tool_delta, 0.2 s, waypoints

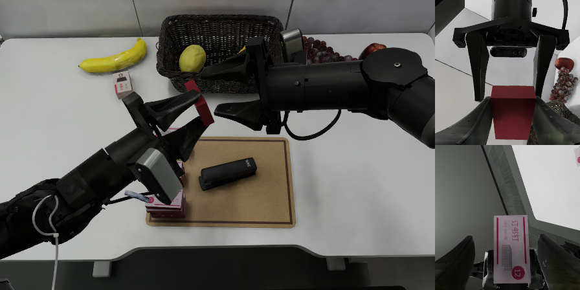R -3 392 283, -92 34 19, 27 91 -32, 60. L -29 396 254, 78 -4 63, 30 90 -32, 36. Camera 699, 0 89 45, 100 1 0

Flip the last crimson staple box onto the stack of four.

R505505523500503500464 L499499500500500500489
